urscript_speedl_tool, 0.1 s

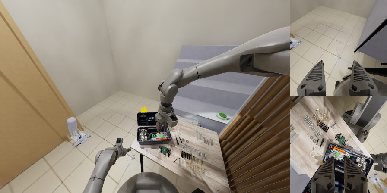R 119 531 373, 1 100 0, -91 1 -41, 40. L -201 846 392, 1 87 50, 100 -1 -1, 119. Base. Camera 653, 0 54 84, 100 0 0

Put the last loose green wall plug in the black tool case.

speedl(in_tool([0.008, -0.033, -0.018, -0.02, -0.03, 0.03]), a=5) # right
rq_move(160) # right
speedl(in_tool([0.000, 0.000, 0.000, 0.00, 0.00, 0.00]), a=5) # left
rq_move(0) # left
set_base([0.000, 0.000, 0.00])
